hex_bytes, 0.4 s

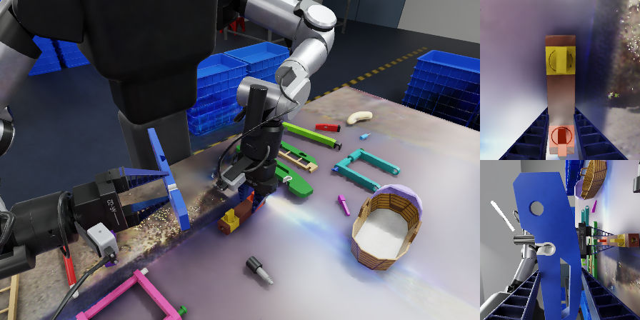R -138 368 402, 92 0 39, 0 100 0, 56. L 20 533 512, -18 97 -18, -74 -1 67, 32. Camera 550, 0 60 80, 100 0 0

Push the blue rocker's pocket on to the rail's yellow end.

800800800800800800DA18067CE63F7E17FB88AFFF
